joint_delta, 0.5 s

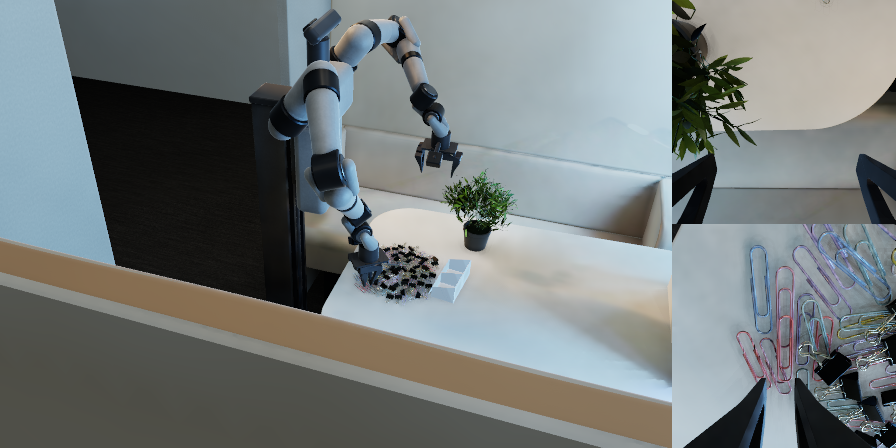R joints -52 49 -113 -111 -27 34 -33, 231 -159 26, -1 -1 -100, 77 63 -1, 17. L joints -53 74 -75 -141 -8 59 -58, 341 192 224, -2 2 -100, -100 -3 2, 89. Torso joints 680. Base. Camera 642 -1595 1248, -27 78 -56, 94 33 0

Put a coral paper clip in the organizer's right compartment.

R514491505517499498505501 B500500500
